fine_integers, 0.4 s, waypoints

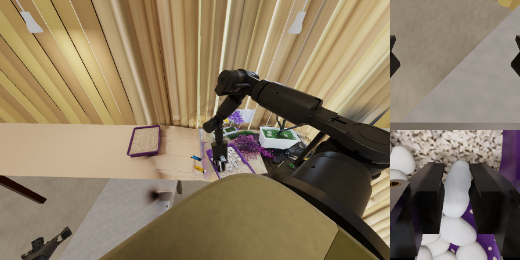R 397 -448 29, -28 4 -96, 34 94 -6, 18. L 592 426 7, 73 4 -69, 3 -100 -2, 77. Base. Head -34 41. Camera 103 -34 795, 61 -43 -67, -58 -82 0
39741,-44812,2928,-4982,-28125,146,1773,59233,42596,721,-28535,-277,-12308,7747,0,0,0,-6012,7219

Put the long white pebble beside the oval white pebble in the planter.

34959,-50353,16409,-4985,-28937,1209,1272,59245,42586,736,-28529,-273,-12338,7750,0,0,11,-5994,7229
